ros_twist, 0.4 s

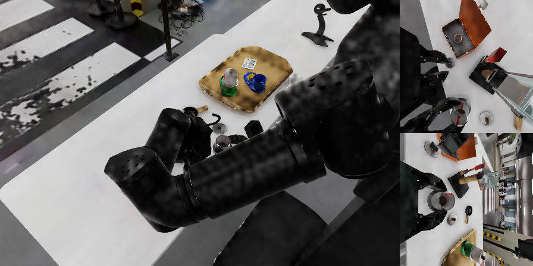R 322 -2 55, 86 -2 -50, -2 -100 0, 56. L 316 164 81, 0 -1 -100, -28 -96 1, 26. Camera 5 535 918, 38 -48 -79, -78 -62 0

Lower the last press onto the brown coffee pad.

right_twist: {linear: {x: 0.000, y: 0.000, z: 0.000}, angular: {x: 0.00, y: 0.00, z: 0.00}}
right_gripper: {position: 0.015}
left_twist: {linear: {x: -0.001, y: 0.036, z: -0.013}, angular: {x: 0.01, y: 0.00, z: 0.14}}
left_gripper: {position: 0.025}
